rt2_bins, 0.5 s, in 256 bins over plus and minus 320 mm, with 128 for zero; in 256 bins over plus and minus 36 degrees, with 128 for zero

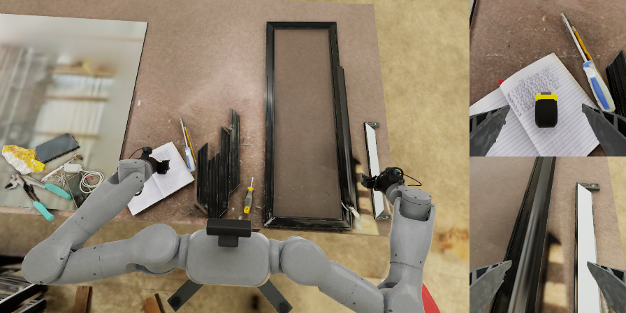R 323 -546 124, 61 10 -79, 13 -99 -3, 82. L 320 318 123, 44 0 -90, 1 -100 0, 82. Camera 35 -16 1202, 29 2 -96, 6 -100 0

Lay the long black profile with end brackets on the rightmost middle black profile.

0 131 102 110 121 151 108 1 128 128 130 128 128 128 1
